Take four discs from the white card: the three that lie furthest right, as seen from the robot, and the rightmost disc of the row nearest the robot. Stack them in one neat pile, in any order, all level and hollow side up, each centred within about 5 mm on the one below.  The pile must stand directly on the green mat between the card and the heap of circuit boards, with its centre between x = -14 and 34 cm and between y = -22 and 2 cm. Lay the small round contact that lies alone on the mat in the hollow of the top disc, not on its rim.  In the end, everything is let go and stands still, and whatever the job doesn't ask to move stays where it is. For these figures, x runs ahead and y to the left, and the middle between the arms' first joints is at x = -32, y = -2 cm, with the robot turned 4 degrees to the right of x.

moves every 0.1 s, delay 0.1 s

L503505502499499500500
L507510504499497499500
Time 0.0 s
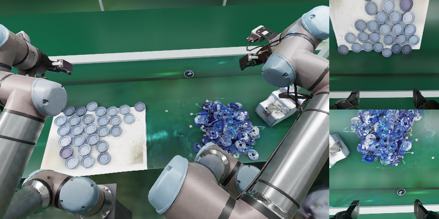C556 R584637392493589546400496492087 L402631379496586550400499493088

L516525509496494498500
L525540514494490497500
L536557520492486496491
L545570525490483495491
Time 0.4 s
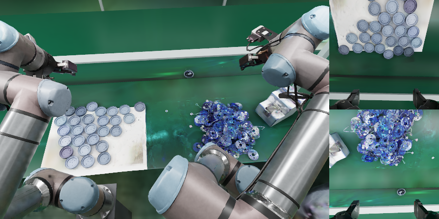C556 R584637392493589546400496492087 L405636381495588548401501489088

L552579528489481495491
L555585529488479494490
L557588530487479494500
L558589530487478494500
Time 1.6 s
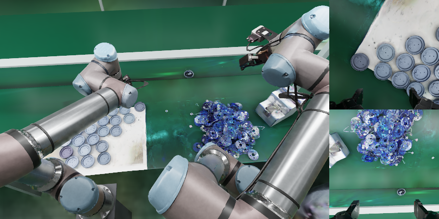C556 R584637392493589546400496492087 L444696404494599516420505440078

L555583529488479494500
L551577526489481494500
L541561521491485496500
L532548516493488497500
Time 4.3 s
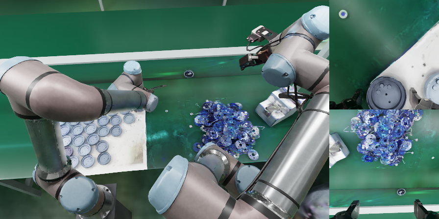C556 R584637392493589546400496492087 L463737414500600500439500421078

hold
L500499500500500500460
L500499500500500500460
L500499500500500500460
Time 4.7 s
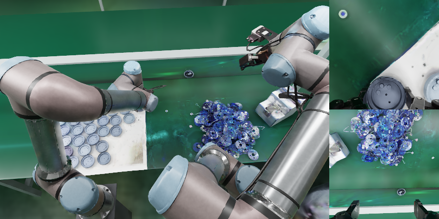C556 R584637392493589546400496492087 L463737414500600500439500421064

L500494500500500500460
L500489500
L501479499
L503470499
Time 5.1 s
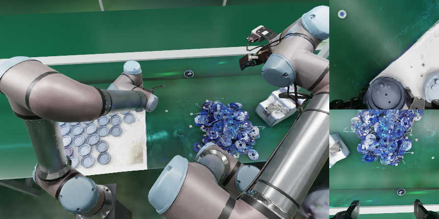C556 R584637392493589546400496492087 L463736413500600500439500421064

L512473489
L521477479
L537485461
L550491445
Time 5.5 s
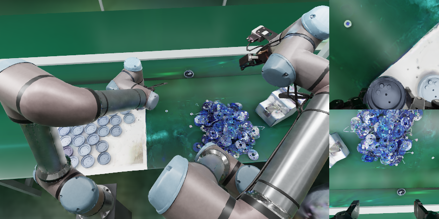C556 R584637392493589546400496492087 L465730411500600500439500421064

L557498437
L560503434
L550508444
L540511455
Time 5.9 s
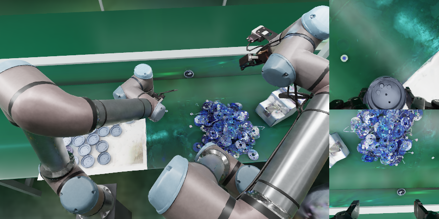C556 R584637392493589546400496492087 L479729398500600500439500421064

L526509471
L515506483
L508503491
L504501496
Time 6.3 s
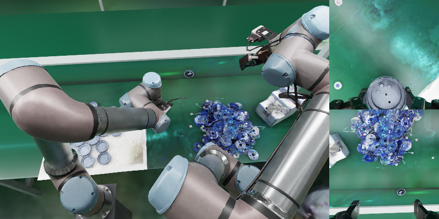C556 R584637392493589546400496492087 L487731390500600500439500421064

L502500498
hold
hold
hold
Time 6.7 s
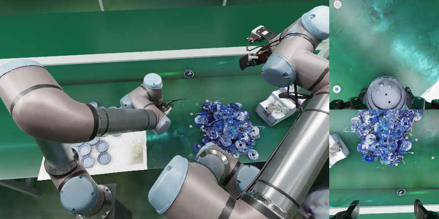C556 R584637392493589546400496492087 L487732389500600500439500421064

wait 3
L499503501
L499505500
L500511500
L500517499
L500518499
L500517499
L500513499
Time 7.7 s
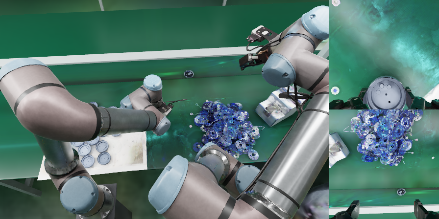C556 R584637392493589546400496492087 L487734389500600501439501421064

L500509499
L500506499499500500515
L500504500499500500515
L500502500499500500515
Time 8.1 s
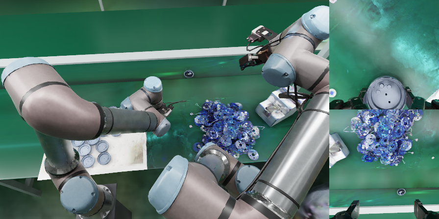C556 R584637392493589546400496492087 L487737389500600500439501421064

L500501500500500500515
L500500501500500500514
hold
hold
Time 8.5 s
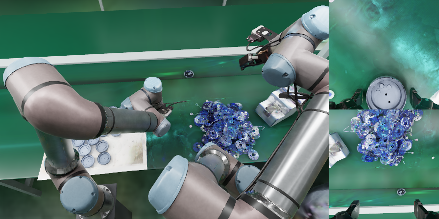C556 R584637392493589546400496492087 L487737389500600500439500421079

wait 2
L500493500
L499486500
L494473501
L489462502500498500500
L471464505500495500500
L455470507500492500500
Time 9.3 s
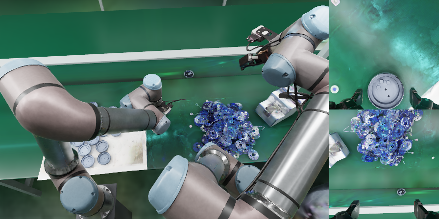C556 R584637392493589546400496492087 L486732389500600500439500421079

L433480511500488500500
L416489513500484500500
L411495513500483500500
L412498513500483500500
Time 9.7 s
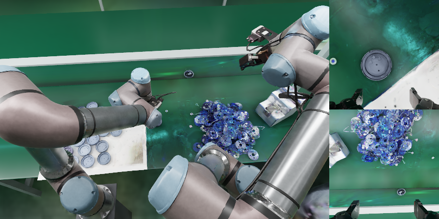C556 R584637392493589546400496492087 L472726391500600500446500416079

L427499510500487500500
L443499508500490500500
L463500504500493500500
L478500502500496500500
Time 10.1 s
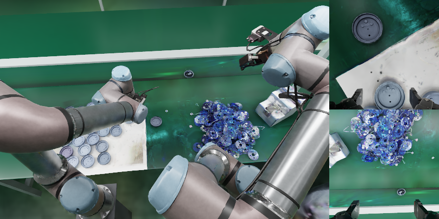C556 R584637392493589546400496492087 L454726394500600500457500410079

L488500500
L494500500
L497500499
hold
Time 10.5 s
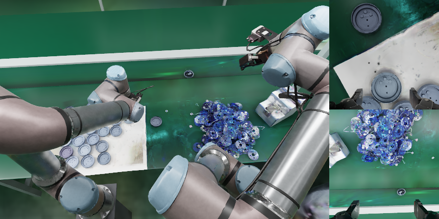C556 R584637392493589546400496492087 L450726394500600500459500409079

hold
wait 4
L500503501
L500506501
L500514500
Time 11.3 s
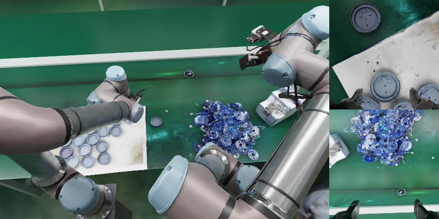C556 R584637392493589546400496492087 L450726394500600500459500409079

L500522500
L500528500
L500531500
L500528500
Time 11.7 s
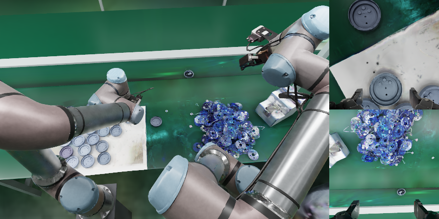C556 R584637392493589546400496492087 L450730394500600500459500409079

L500524500
L500517500
L500511500
L499506500500500500460
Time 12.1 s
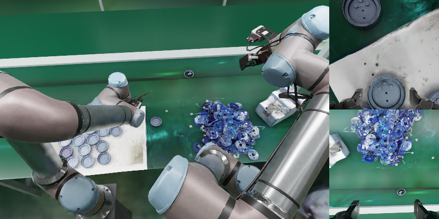C556 R584637392493589546400496492087 L450736394500600500459500409079

L499502500500500500460
L499500500500500500460
L500499500
L500499500500500500460
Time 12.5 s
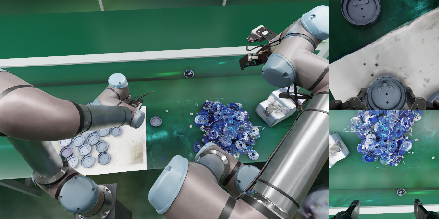C556 R584637392493589546400496492087 L450737394500600500459500409065

L500499500500500500460
L500499500500500500460
L500494500500500500460
L500490500
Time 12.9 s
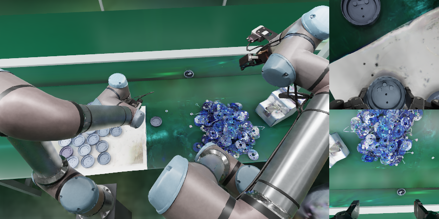C556 R584637392493589546400496492087 L450737394500600500459500409063

L501480499
L502471500
L514472500
L524476499
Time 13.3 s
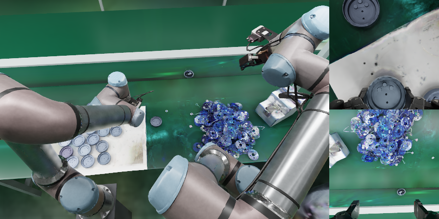C556 R584637392493589546400496492087 L450733394500600500459500409063

L546483497
L564489496
L574494495
L578497494
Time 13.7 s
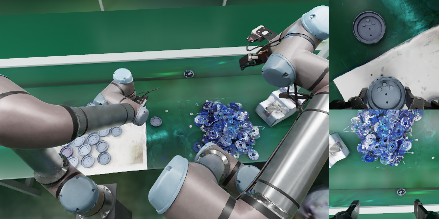C556 R584637392493589546400496492087 L459729393500600500459500409063

L567498495
L554499496
L536499497
L522499498
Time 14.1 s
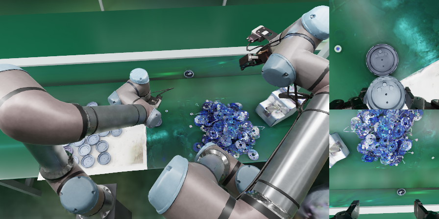C556 R584637392493589546400496492087 L475729393500600500459500409063

L512499499
L506499500
L503499500
hold
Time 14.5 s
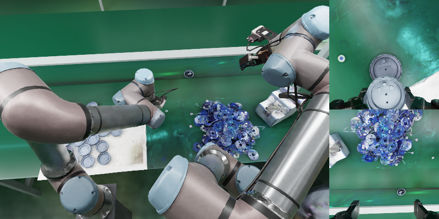C556 R584637392493589546400496492087 L479728392500600500459500409063

hold
hold
L498500500
L498500501
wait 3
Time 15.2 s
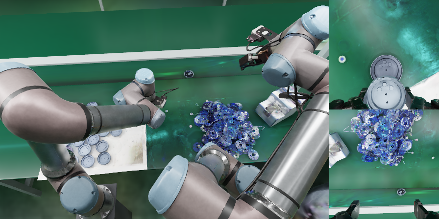C556 R584637392493589546400496492087 L479728393500600500459500409063

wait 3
L504500497
L508500496
L517502491
L525504487
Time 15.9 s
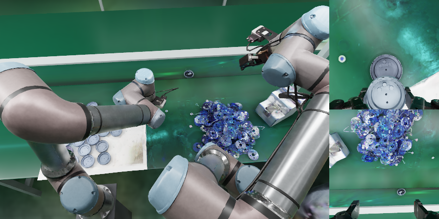C556 R584637392493589546400496492087 L480728392500600500459500409063

L525511487
L523517487
L517518491
L511516494
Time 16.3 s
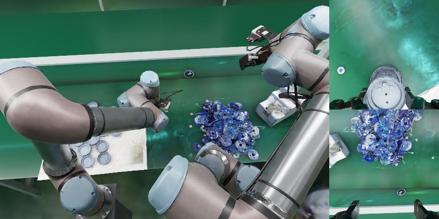C556 R584637392493589546400496492087 L485730390501600500459500409063

L506512496
L503508498
L502505498500500501515
L501503499500500501515
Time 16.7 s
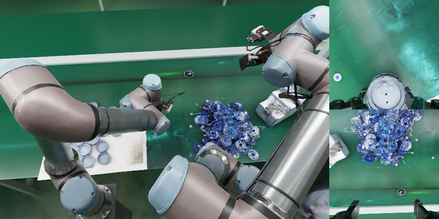C556 R584637392493589546400496492087 L487733389501600500459500409063

L501502499500500501515
L501502499500500500515
L500501499500500500515
hold
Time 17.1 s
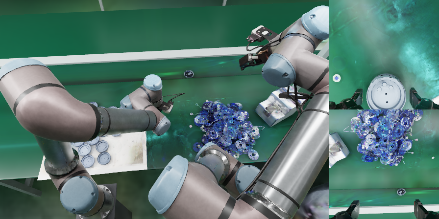C556 R584637392493589546400496492087 L487733389500600500459500409078

hold
L500496500
L500491500
L496482503500499500500
L491473505500497500500
L476473513500492500500
L461477520500488500500
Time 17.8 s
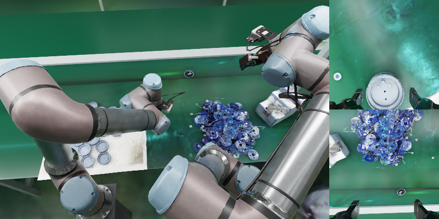C556 R584637392493589546400496492087 L486731389500600500460500408078

L442483530500481500500
L427489537500477499500
L415493542500473499500
L408495545500471499500
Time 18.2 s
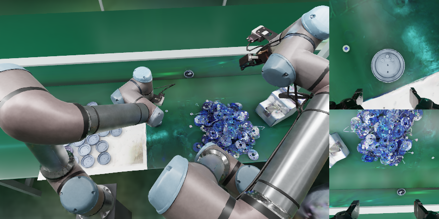C556 R584637392493589546400496492087 L474727394500600500473500404078

L411497543500472500500
L417498540500474500500
L433499531500479500500
L448499524500484500500
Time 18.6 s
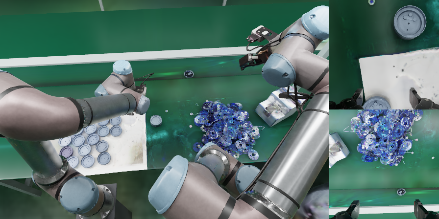C556 R584637392493589546400496492087 L453726404500600500495500400078

L466499516500490500500
L480499510500494500500
L489499506500497500500
L494499504
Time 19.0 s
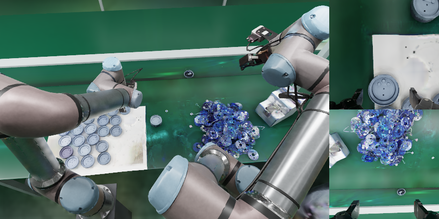C556 R584637392493589546400496492087 L443726408500600500506500400078

L497499502
L498499502
L499499501
hold
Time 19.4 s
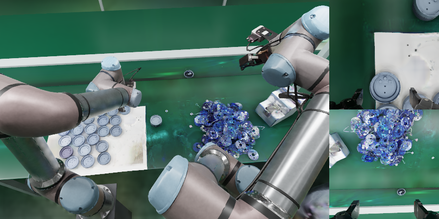C556 R584637392493589546400496492087 L442726408500600500507500400078

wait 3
L500502500
L500505500
L501513500
L500521500
L500528499
L500532499
L500528499
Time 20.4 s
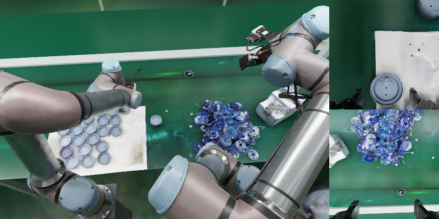C556 R584637392493589546400496492087 L442730409500600500507500400078

L500524499
L500517498
L500511498
L500506498500500500460
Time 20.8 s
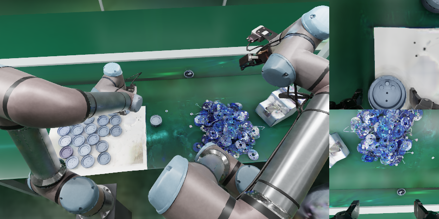C556 R584637392493589546400496492087 L442735409500600500507500400078

L500502499500500500460
L500501499500500500460
hold
L500500499500500500460
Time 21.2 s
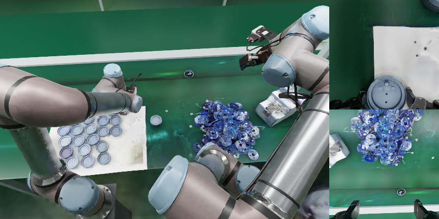C556 R584637392493589546400496492087 L442736409500600500507500400065

L500500499500500500460
L500500499500500500460
L500494499500500500460
L500487499
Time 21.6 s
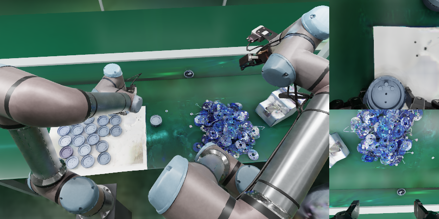C556 R584637392493589546400496492087 L442736409500600500507500400064

L501473499
L502461499
L511462494
L520467489
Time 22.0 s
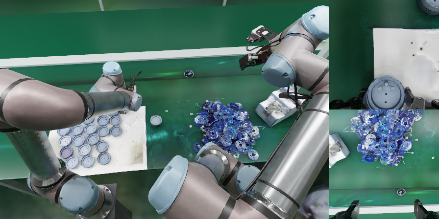C556 R584637392493589546400496492087 L442732408500600500507500400064

L538477478
L553486468
L568492458
L578496451
